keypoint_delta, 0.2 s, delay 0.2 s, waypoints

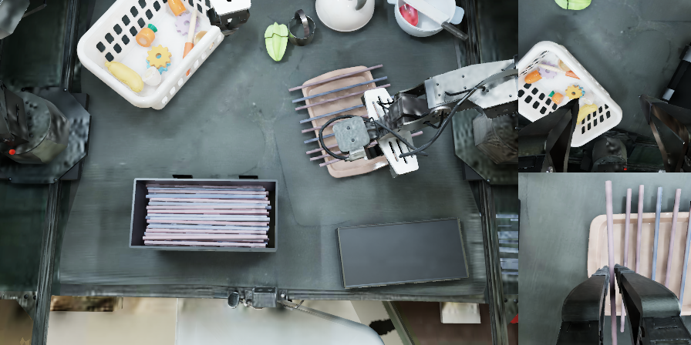R 171 765 200, -31 95 -11, -30 1 95, 4. L -70 558 367, 0 100 1, 26 1 -97, 61. Camera 838, -3 98 21, 100 3 0

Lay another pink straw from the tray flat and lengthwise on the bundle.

R496493500495500504498499496 L498499500505501496502501504
